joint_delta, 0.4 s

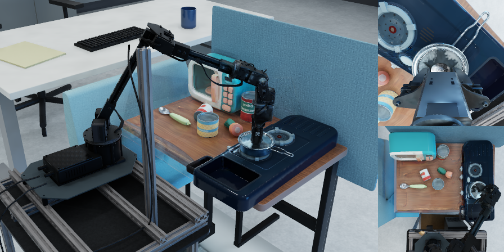R joints -36 31 -10 3 68 10, 331 -230 98, 1 0 -100, -72 -69 -1, 39. Camera -464 -926 693, 55 68 -48, 78 -63 0

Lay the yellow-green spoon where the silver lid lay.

R553422569498502630501
